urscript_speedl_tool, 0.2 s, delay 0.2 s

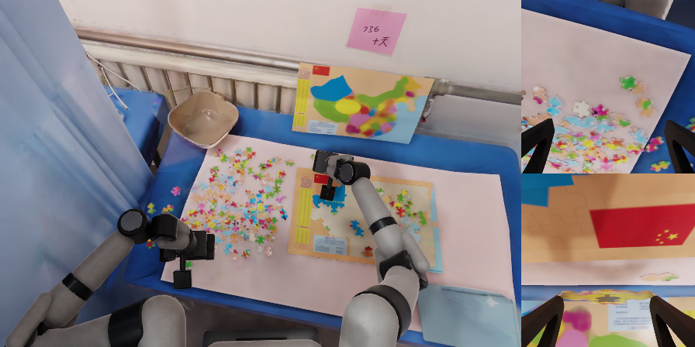R 232 1060 630, 14 81 57, -97 1 23, 70. L -184 992 302, 2 100 -2, -100 2 -4, 89. Camera 1101, 0 87 49, 100 0 0

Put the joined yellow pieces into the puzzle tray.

speedl(in_tool([0.009, -0.020, -0.004, 0.00, 0.00, 0.00]), a=5) # right
rq_move(70) # right
speedl(in_tool([0.000, 0.000, 0.000, 0.00, 0.00, 0.00]), a=5) # left
rq_move(2) # left
